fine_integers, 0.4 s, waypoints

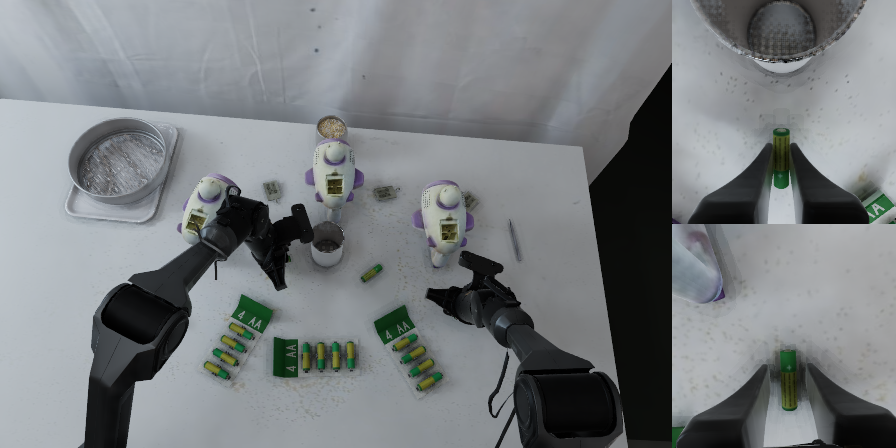R 371 -258 16, 32 0 -95, -19 -98 -7, 33. L 422 110 36, 8 -16 -98, -92 -40 -1, 13. Camera 14 -20 1003, 46 2 -89, 9 -100 2
37114,-25751,1631,-30486,3171,-4992,3305,42173,11007,3577,25460,-16626,2437,1300

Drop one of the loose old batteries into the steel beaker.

37114,-25750,1631,-30487,3168,-4992,3208,41434,9285,9601,26738,-13222,9240,0
